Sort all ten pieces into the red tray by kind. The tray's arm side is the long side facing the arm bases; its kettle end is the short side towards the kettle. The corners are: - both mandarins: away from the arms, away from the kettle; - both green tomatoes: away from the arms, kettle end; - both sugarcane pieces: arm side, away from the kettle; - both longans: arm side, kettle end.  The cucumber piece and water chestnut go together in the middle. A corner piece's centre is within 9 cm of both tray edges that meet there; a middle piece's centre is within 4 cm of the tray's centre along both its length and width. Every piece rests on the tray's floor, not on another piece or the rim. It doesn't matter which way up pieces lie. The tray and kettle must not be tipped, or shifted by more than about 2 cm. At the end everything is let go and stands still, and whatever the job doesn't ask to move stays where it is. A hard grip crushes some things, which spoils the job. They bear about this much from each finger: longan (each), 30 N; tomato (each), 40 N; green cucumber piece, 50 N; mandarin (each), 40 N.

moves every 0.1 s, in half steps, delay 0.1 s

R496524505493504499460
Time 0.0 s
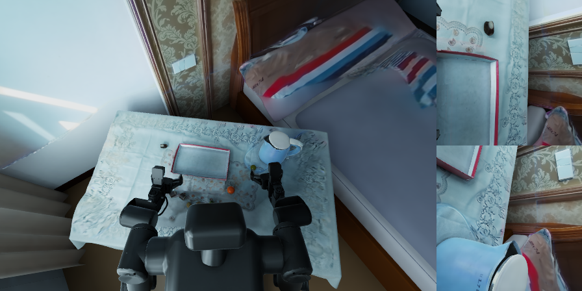C565 R547755338489557581599501512107e557751225 L435760336513561578599499484107e417750222

R493550508487508498460
R484588517472518499460
R480618522456526498478
R472614533456526503490e467518605
R476610535457526504500e498508605
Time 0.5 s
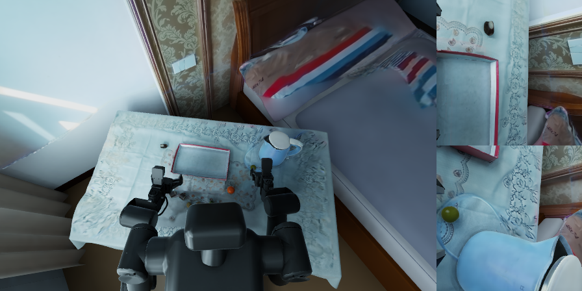C565 R544775341502574567600499497058e549753235 L435760336513561578599499484107e417750222

R503598532462524502500e505504588
R505584531470520502500e502500573
R504538521488508502500
R499508507
hold
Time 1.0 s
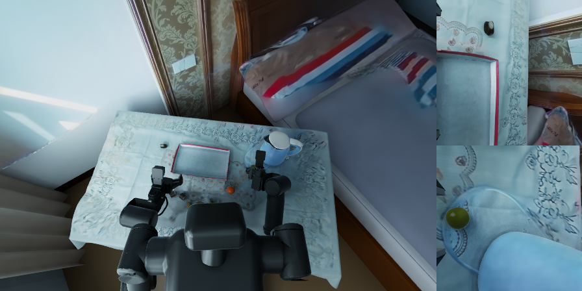C565 R543791347509587549599499484057e549754249 L435760336513561578599499484107e417750222

hold
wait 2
R498520510
R499538519
R503556523
R504562529e557492518
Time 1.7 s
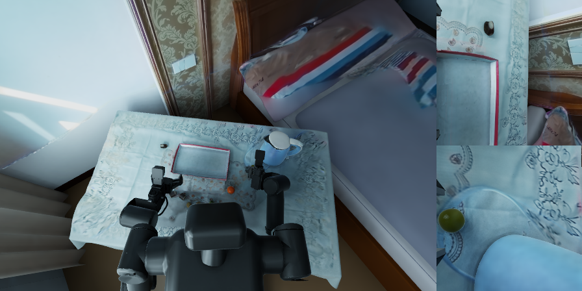C565 R543796350508587550599500484057e553754250 L435760336513561578599499484107e417750222

R505550522e555490519
R507536514
R500520509
R503512505
R504506503e521494505
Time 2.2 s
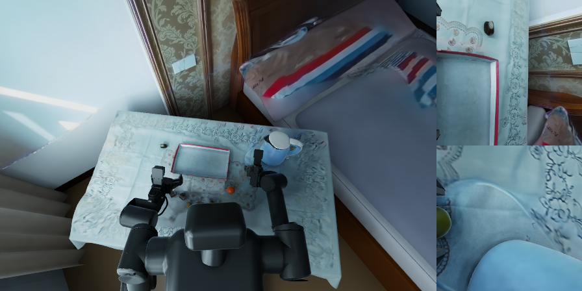C565 R543806355508587549599500485057e562752253 L435760336513561578599499484107e417750222

Re521494505
hold
hold
hold
hold
R500500500500500500467
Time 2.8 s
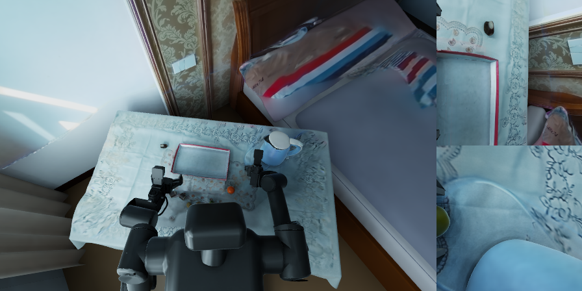C565 R543806355508587549599499485057e564752253 L435760336513561578599499484107e417750222

R500500500500500500467
R500500500500500500478
R500500500499500498492
R500500500499500498493
R500500500500500500493
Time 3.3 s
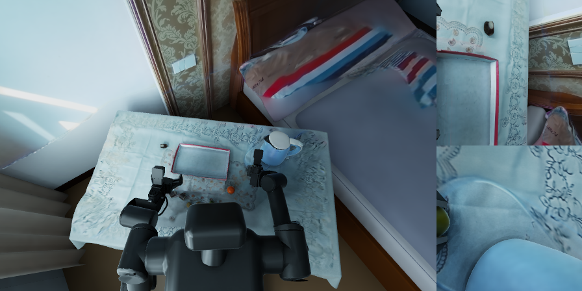C565 R544806355509587549599499485031e564752254 L435760336513561578599499484107e417750222

R500474500
R500446500
R480414510
R462398518e468500539
R415422531e457498552
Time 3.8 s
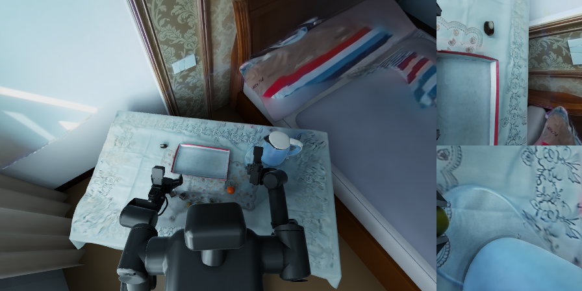C565 R539792355509587548599499484031e557752258 L435760336513561578599499484107e417750222

R385456540
R355482537
R359490542
R362508538e472480564
R366520538
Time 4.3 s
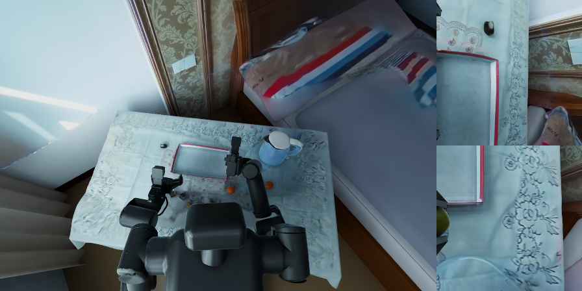C565 R511787364509587549599500483031e545751269 L435760336513561578599499484107e417750222

R407554526
R441580517
R478578505
R496560500
R503532501e522494516
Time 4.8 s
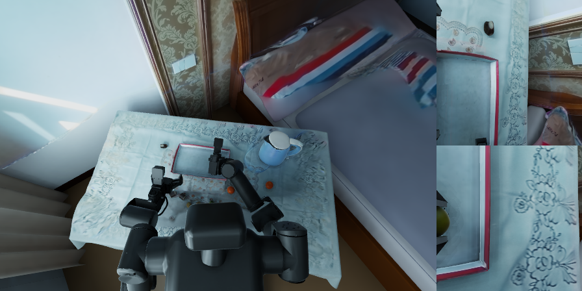C565 R493802369508587549599500485031e542747278 L435760336513561578599499484107e417750222

R504516498e529492521
R505502504
hold
hold
hold
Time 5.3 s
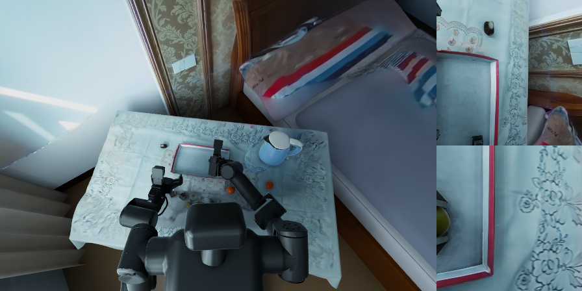C565 R493805369508587549599499485031e545746281 L435760336513561578599499484107e417750222

R503500501500500500514
R503500501500500500510
R500500500500500500507
hold
hold
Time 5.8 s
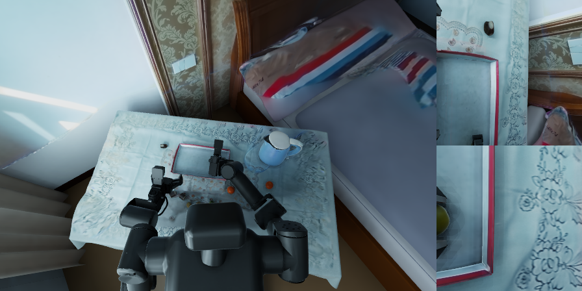C565 R493805369509587549599499485041e545746281 L435760336513561578599499484107e417750222

hold
R497472499
R499444498
R493422470501490502500
R489416436498478501500e548504488
R481448395496466500500e561508475
R477476374495456498500
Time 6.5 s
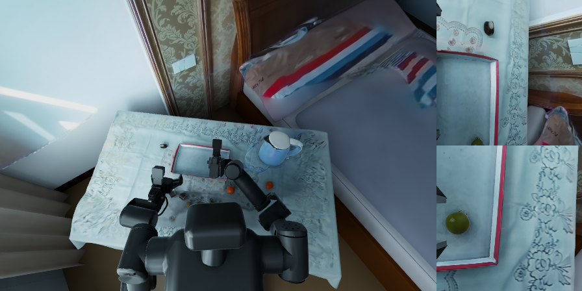C565 R491790359503588548600499495041e551747278 L435760336513561578599499484107e417750222

R472496356490450498500
R473500358492446497500
R475502357492444497500
R475500357492444497500
R476500359493448495500
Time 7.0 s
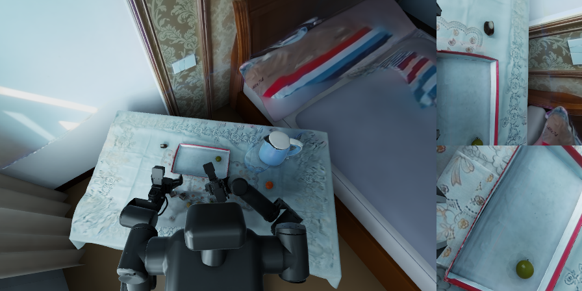C565 R484788323483591537591499542041e562749270 L435760336513561578599499484107e417750222

R475500357493448495500e525494500
R473502361494454497500e519492506
R476504372497460495500
R480510405498472496500
R480516436497482499500e497498508
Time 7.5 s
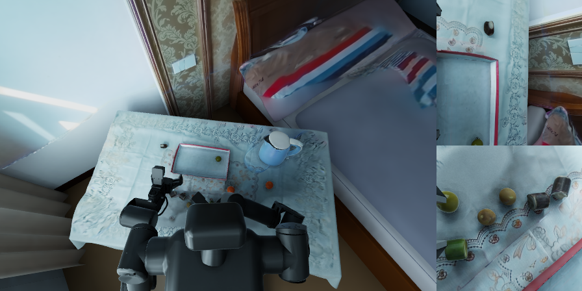C565 R478788289475594524567498574041e566748268 L435760336513561578599499484107e417750222

R490512472499492498500e504494516
R500504496
hold
hold
hold
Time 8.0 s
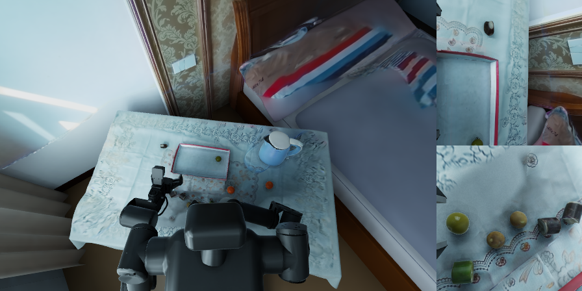C565 R476790283474594522562499578041e566748269 L435760336513561578599499484107e417750222

R500522509500500500517
R498542514500500500517
R496558518500500500511
R489566517
R491554509
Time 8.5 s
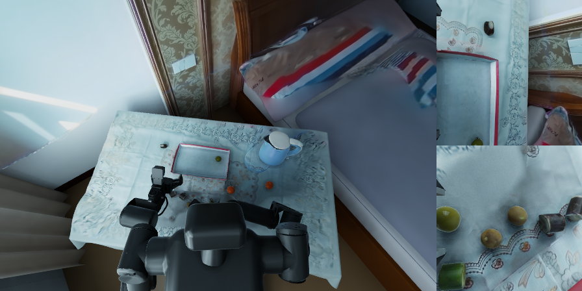C565 R474801287474594522562499578057e566748269 L435760336513561578599499484107e417750222

R491538505
R493522504
R496510502
R496504502
hold
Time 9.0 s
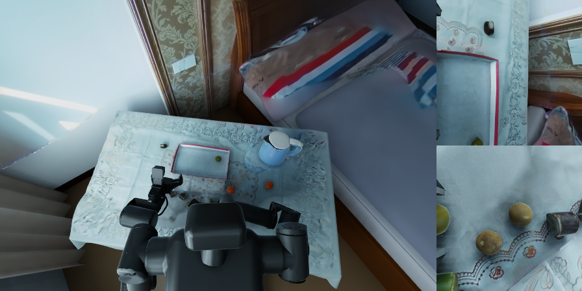C565 R473806288474594522562499578057e565748269 L435760336513561578599499484107e417750222

hold
hold
R498500501500500500466
R500500500500500500466
R500498500500500500477
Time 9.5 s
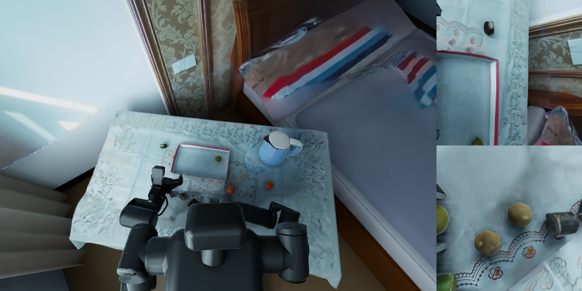C565 R473807288474594522562499578039e564748270 L435760336513561578599499484107e417750222

R500500500500500500493
R500500500500500500493
R500500500500500500493
R500474500
R500448500
R499416516501508502490
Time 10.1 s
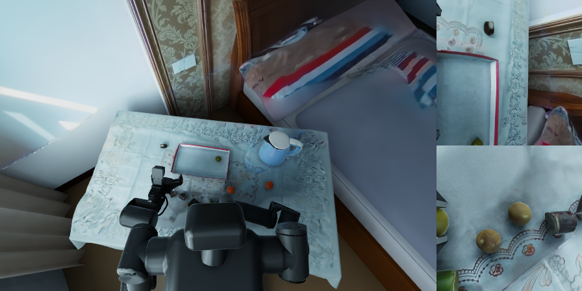C565 R473803288475594522562499578031e564748270 L435760336513561578599499484107e417750222

R506400533500514500490
R516424578501524502490
R528456618502534504490e522468559
R540482637502542499490e528462562
R543494642502544499490
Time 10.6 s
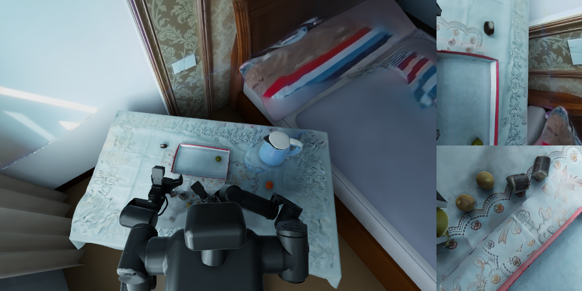C565 R477786305479594526577500563031e565745277 L435760336513561578599499484107e417750222

R540498637500546500490
R543500638499548498490
R539498635500548500490e495472546
R539498635500548500490e492468549
R542498636502546499490
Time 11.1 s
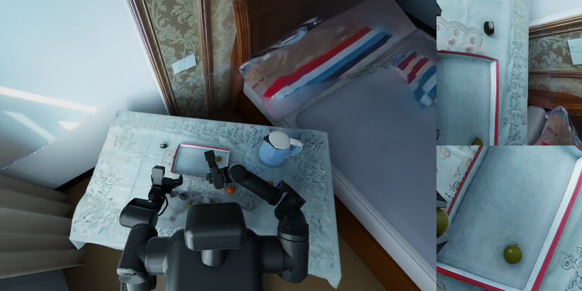C565 R487786341492594533597499525031e564739288 L435760336513561578599499484107e417750222

R536496634500544500490
R537510632500540500490
R536524630500538500490
R528558589500526500490e463470537
R515582551502514499490e467482524
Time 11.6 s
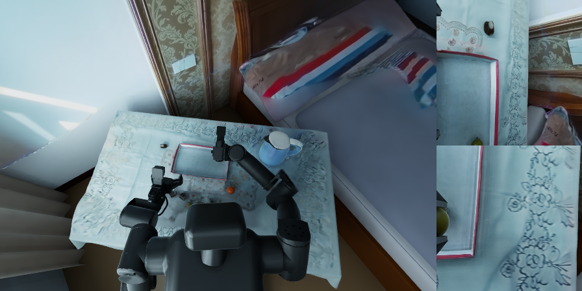C565 R496792376503594534599501487031e555731299 L435760336513561578599499484107e417750222

R511580517500506496504
R504560503498502496490
R500534500499500498493
R502516499500500500493
R501504502500500500493
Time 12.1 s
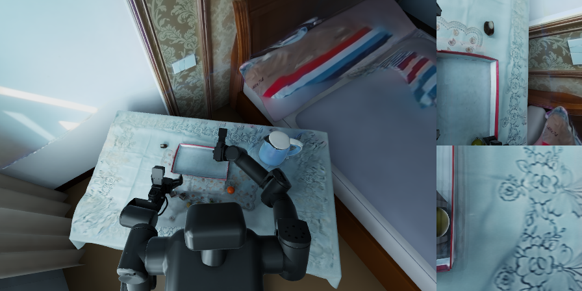C565 R498805378506594533599499485031e550730301 L435760336513561578599499484107e417750222

hold
hold
hold
hold
R499500498500500500514 L489516488500506500500
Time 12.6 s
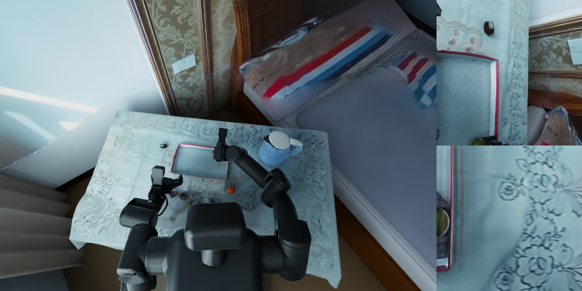C565 R498806378506594533599499485031e550730301 L435760336513561578599499484107e416749220

R500500500500500500511 L478532475500510500500
R500474500500500500507 L458562454497518504500
R499448498 L448576444497526504500e405402405
R488424472501490502500 L452572446494518505500e429420433
R479412448501480502500 L464554460493510504500
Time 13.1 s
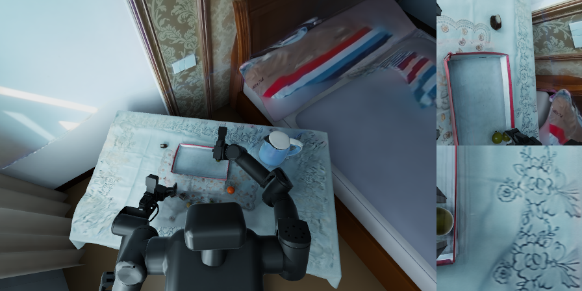C565 R497796376506594533599498488040e554730300 L427772327525560576595500468107e403736205

R465442408499468503500e559510478 L484524481498506501500
R455472379499458503500e556514473 L491510491
R455496361500448500500
R453500362500444500500
R453502362498444501500
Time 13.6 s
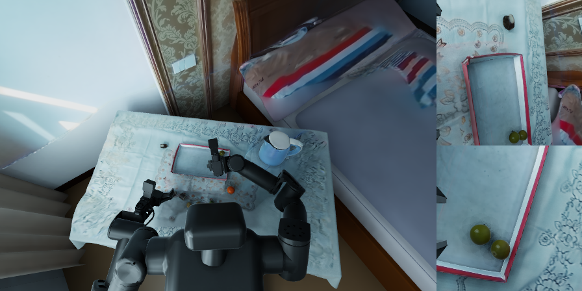C565 R488787350494594534598498522040e564732296 L425775324527561574594500466107e399731201

R453500362498444501500
R456500363498446501500
R454500364498446501500
R455502370500452500500
R454504373500460500500
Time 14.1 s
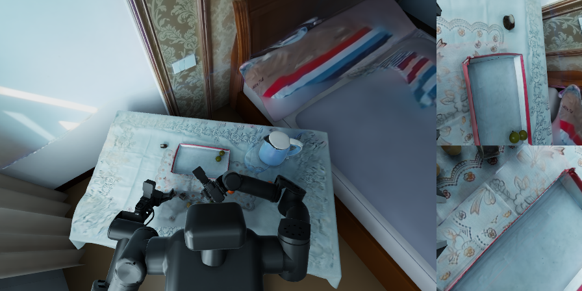C565 R475787313478594526573498569040e566735292 L425775324527561574594500466107e399731201

R465512408498472501500
R474518441498482501500e486502503
R489512474500494500500e495496507
R495502491
hold
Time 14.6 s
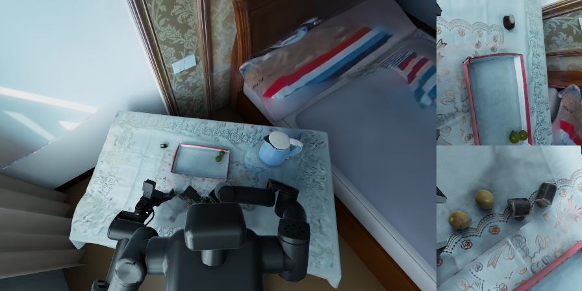C565 R470790299474594522562499578040e563737291 L425775324527561574594500466107e399731201

hold
hold
R494520505500500500513
R489542510500500500513
R488560511497500499509
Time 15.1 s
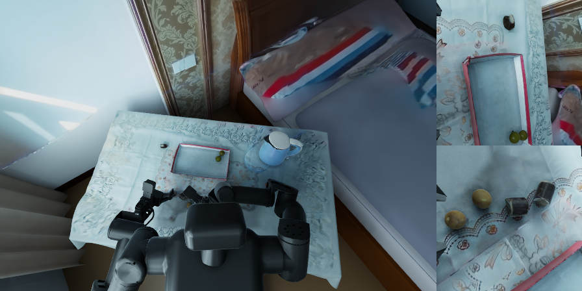C565 R468794301474594523562498578051e562737291 L425775324527561574594500466107e399731201

R485568510
R489556508
R491540505
R494524501
R497514499
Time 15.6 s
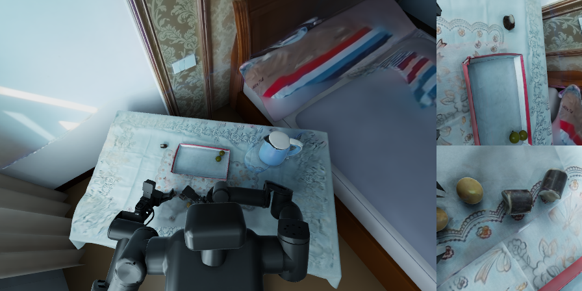C565 R465805303474594522562499578053e558739290 L425775324527561574594500466107e399731201

R499508498
R499504498
hold
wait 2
R501500497500500500494
R499500498500500500494
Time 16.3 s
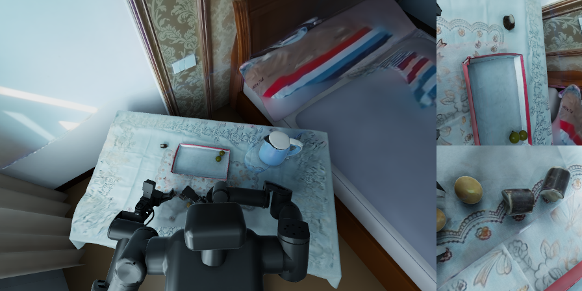C565 R465806303474594522562499578052e558739290 L425775324527561574594500466107e399731201

R500500500500500500488
R500500500500500500488
R500500500500500500488
R500500500500500500488
R500500500500500500488
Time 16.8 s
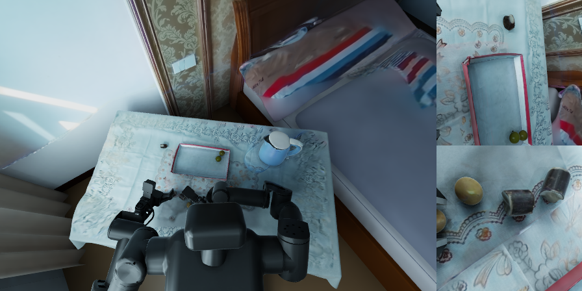C565 R465806303474594522562499578035e558739290 L425775324527561574594500466107e399731201

R500500500500500500488
R500500500500500500490
R500500500500500500492
R500500500500500500494
R500500500500500500494
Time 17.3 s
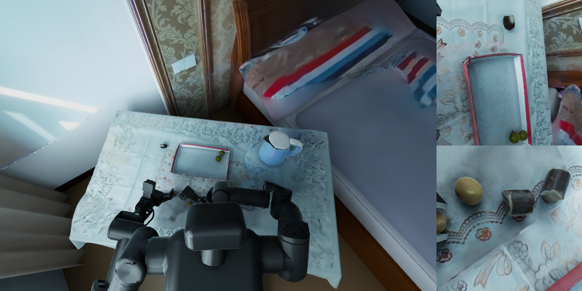C565 R465806303474594522562499578027e558739290 L425775324527561574594500466107e399731201

R500470500500500500504
R500442500
R508412525
R522396547
R545422594
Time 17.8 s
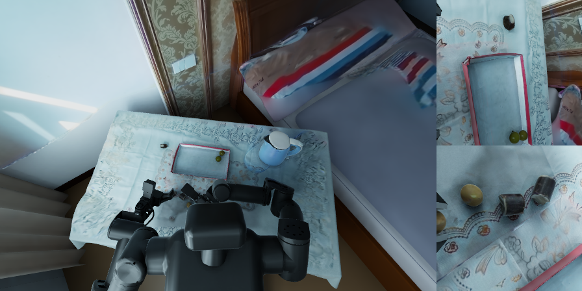C565 R467791306475595520562500578027e561735294 L425775324527561574594500466107e399731201

R560460624
R574484642
R572490643
R575502639
R574512637
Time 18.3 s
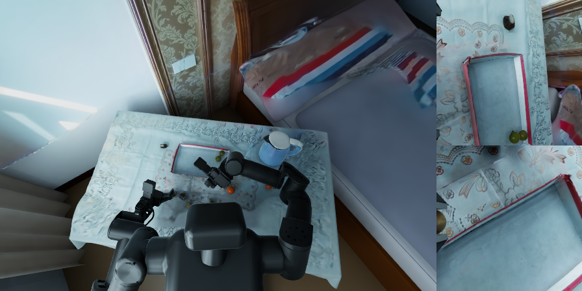C565 R482787335473594520561500579027e568724302 L425775324527561574594500466107e399731201

R557550601
R538582564
R517584520
R505566502
R499538494e490522489
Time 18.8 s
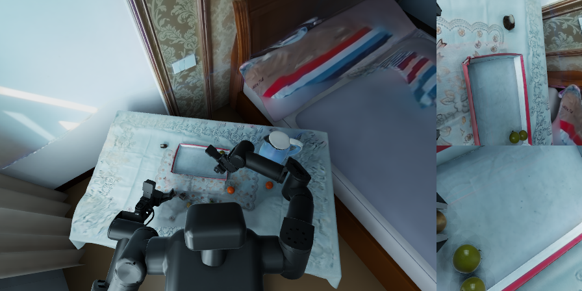C565 R492801354474594522562499578027e569720305 L425775324527561574594500466107e399731201

R500520496e494516489
R496504497
hold
hold
hold
R500500500500500500514
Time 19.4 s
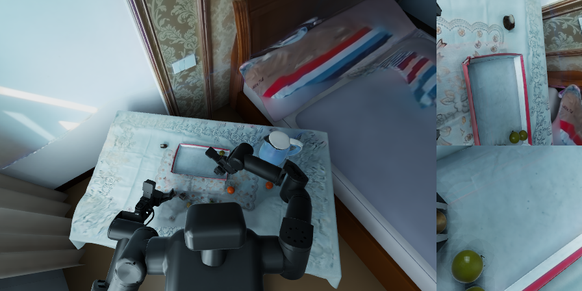C565 R492805353474594522562499578027e568723303 L425775324527561574594500466107e399731201

R500500500500500500510
R500500500500500500507
hold
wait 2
R500474500
R500446500
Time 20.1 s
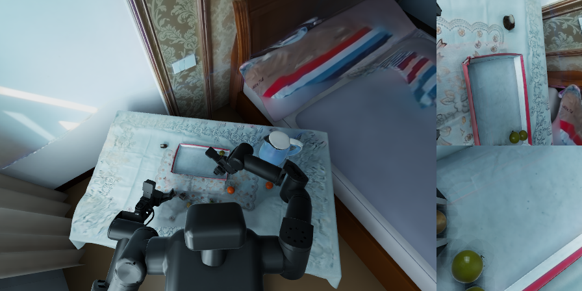C565 R492804352475594521562499578036e569723302 L425775324527561574594500466107e399731201

R498420474504500503500
R495410444505502506500
R494442397506502511500
R493474370507504510500
R494498350506504511500
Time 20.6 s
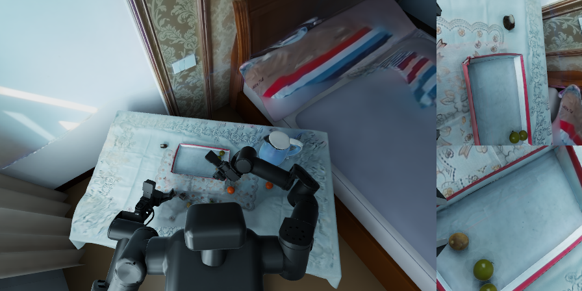C565 R491788339472592527564497577036e577725296 L425775324527561574594500466107e399731201

R492502351505502513500
R494506354506502511500e538546399
R492508360505502509500e526544398
R487514394499502507500
R491520430499500503500
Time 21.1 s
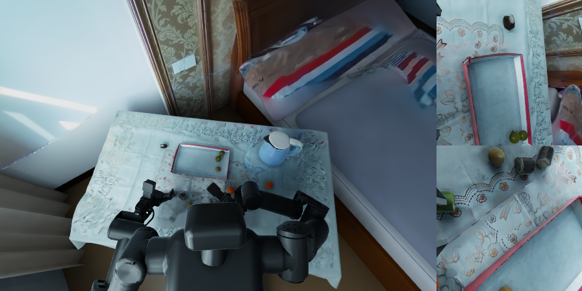C565 R489788304465587534567498574036e587735275 L425775324527561574594500466107e399731201

R496512471
R500504487
hold
hold
R494520510500498500519
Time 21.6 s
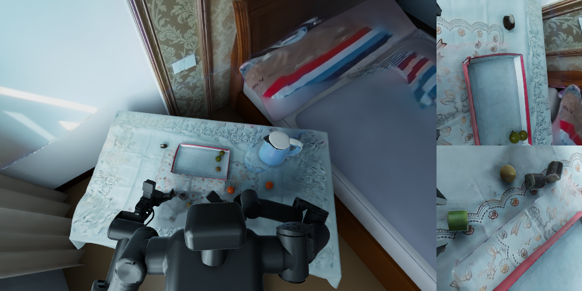C565 R489790298464587534567499575036e587738270 L425775324527561574594500466107e399731201

R487540518500496500519
R481556524500498500513
R474564525
R480552517
R484536513
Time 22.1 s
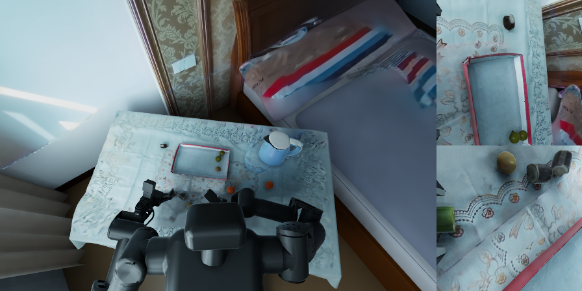C565 R484802303463587533566499575055e583739271 L425775324527561574594500466107e399731201

R489520510
R494510505
R497504504
hold
hold
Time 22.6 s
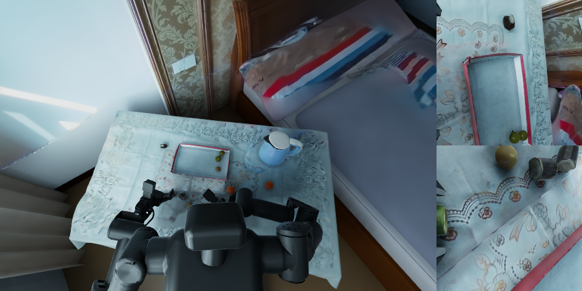C565 R483806304463587533566499575055e581741272 L425775324527561574594500466107e399731201

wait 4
R500500500500498500467
R500500500500498500467
R501500502500500500477
R502500499500500500492
R502500499500500500492
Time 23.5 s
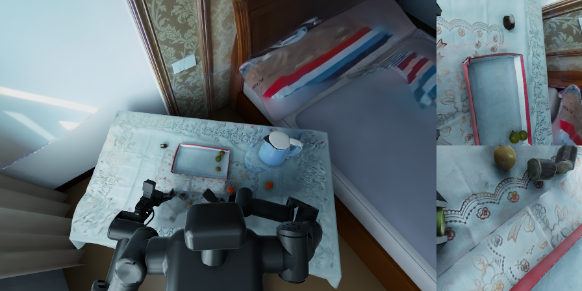C565 R482806304463587533565499576031e581740273 L425775324527561574594500466107e399731201

R502500499500500500492
R500474500
R500446500
R491414523
R487396545
R470420594
R461456629504498503490e440488572
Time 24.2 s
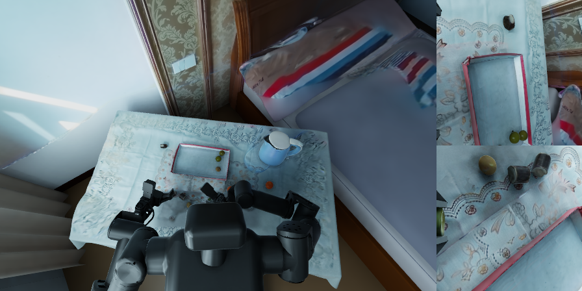C565 R481790310463587532565499576031e578738278 L425775324527561574594500466107e399731201

R460480643e433480575
R460488645503498501490
R462492644
R462494644
R462506639502498499490
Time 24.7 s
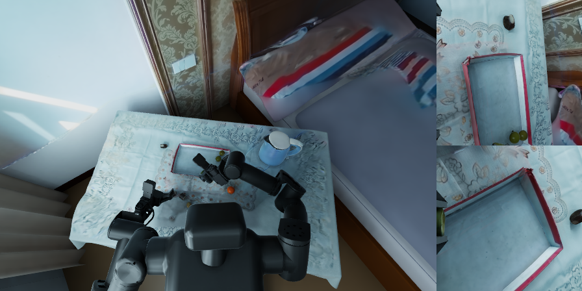C565 R471786344461587532563500578031e563731297 L425775324527561574594500466107e399731201

R463516637
R477550598
R485580562
R498584522
R500564504
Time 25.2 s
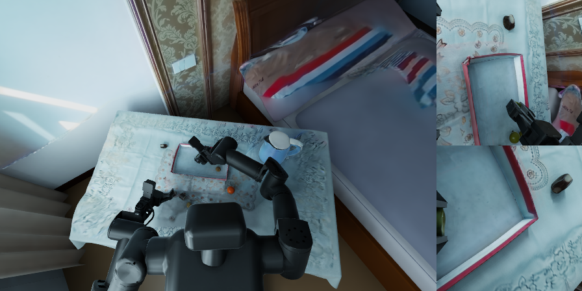C565 R464798370461586532562499578031e547723307 L425775324527561574594500466107e399731201

R498538496
R499520494
R496504497
R498502496
hold
